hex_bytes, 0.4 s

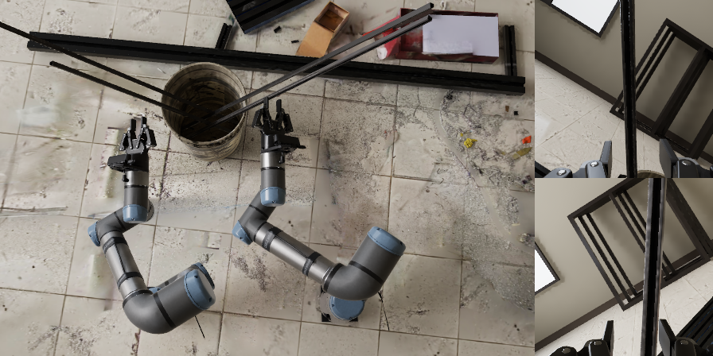R 59 1832 620, 0 0 100, 86 51 1, 43. L -368 1905 577, -1 0 100, 84 -54 1, 44. Camera 2386, 2 98 20, 100 -2 0

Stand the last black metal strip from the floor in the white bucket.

8088065D28008008007E98008008008008008007FB
